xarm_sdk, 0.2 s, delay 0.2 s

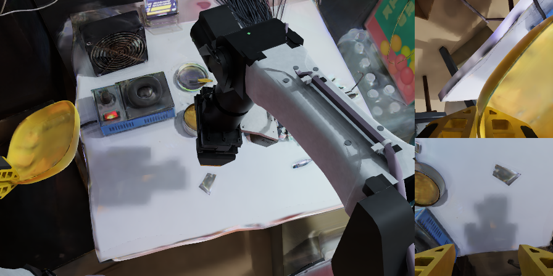R 257 -42 134, -2 20 -98, -100 -4 2, 51. L 199 273 110, 19 -63 -75, 77 -38 51, 4. Camera -5 3 711, 42 -7 -91, -3 -100 7
right.set_servo_cartesian([256.9, -42.1, 134.4, 179.1, 11.6, -88.2])
right.set_gripper_position(457)
left.set_servo_cartesian([199.1, 273.0, 109.8, 145.7, 24.5, 47.6])
left.set_gripper_position(32)

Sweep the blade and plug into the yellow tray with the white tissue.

right.set_servo_cartesian([259.9, -49.7, 132.3, 179.1, 11.5, -89.9])
right.set_gripper_position(676)
left.set_servo_cartesian([188.0, 301.7, 81.5, 148.9, 11.2, 31.6])
left.set_gripper_position(0)
